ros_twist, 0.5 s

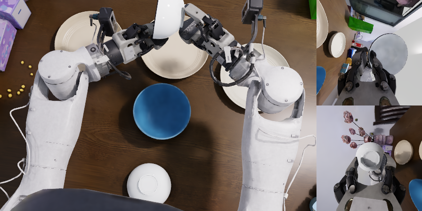R 580 -33 287, 58 82 0, 0 0 -100, 67. L 570 20 232, 63 -78 -5, 24 14 96, 4. Camera 189 -35 1025, 25 4 -97, 16 -99 0

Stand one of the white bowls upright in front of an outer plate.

right_twist: {linear: {x: -0.031, y: -0.089, z: -0.005}, angular: {x: 0.01, y: 0.03, z: -0.01}}
right_gripper: {position: 0.036}
left_twist: {linear: {x: -0.010, y: 0.014, z: -0.006}, angular: {x: 0.10, y: 0.01, z: 0.00}}
left_gripper: {position: 0.000}
